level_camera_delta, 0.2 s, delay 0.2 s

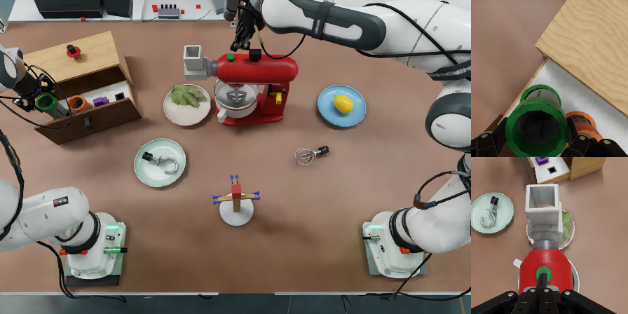R -8 690 625, -43 90 1, 3 0 100, 0. L -718 917 568, -1 100 1, 55 -1 83, 71. Camera 1058, -1 93 36, 100 1 0

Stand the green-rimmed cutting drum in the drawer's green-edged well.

R502501499499500500500 L502515495498502500460
